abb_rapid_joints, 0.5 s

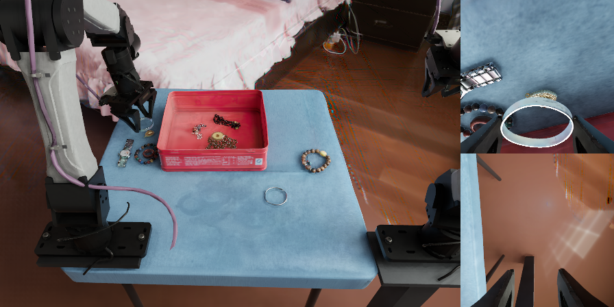R joints -10 67 63 -66 -3 -10, 243 -345 193, 32 0 -95, -1 -100 0, 32. L joints 0 110 72 -55 7 -69, 328 292 47, -5 -13 -99, 94 -34 0, 51. Camera -314 47 557, 72 3 -70, 2 -100 -1
T_ROB_R: MoveAbsJ [-10.3,67.4,62.6,-66.5,-3.4,-9.7], vmax, fine, tool0;
T_ROB_R: g_MoveTo 32.5;
T_ROB_L: MoveAbsJ [0.5,109.8,72.3,-55.4,7.4,-69.1], vmax, fine, tool0;
T_ROB_L: g_MoveTo 50.8;

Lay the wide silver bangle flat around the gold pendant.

T_ROB_R: g_MoveTo 32.6;
T_ROB_L: MoveAbsJ [-0.6,112.6,69.7,-49.5,7.4,-70.4], vmax, fine, tool0;
T_ROB_L: g_MoveTo 37.3;
